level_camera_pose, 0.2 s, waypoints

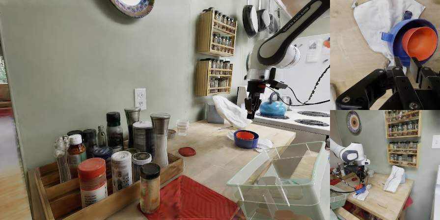R 411 176 744, -10 99 -6, -78 -11 -62, 21. Camera 310, 0 19 98, 100 -1 0
R603544436490599494422489438021

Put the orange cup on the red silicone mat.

R601547436487599490425484436022
